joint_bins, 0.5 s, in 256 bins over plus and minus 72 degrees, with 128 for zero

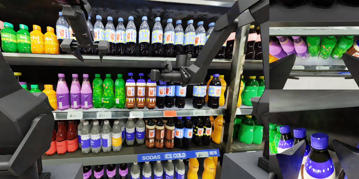R joints 12 99 41 62 -24 2, 440 -81 216, 80 60 6, 60 -80 0, 50. L joints -1 69 73 -44 -1 0, 352 250 287, 77 1 -64, 1 -100 0, 86. Camera -134 77 194, 99 -8 -11, -8 -100 1

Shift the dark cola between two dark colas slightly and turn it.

135 108 106 129 163 126 137 128 128 128 128 128 128 255
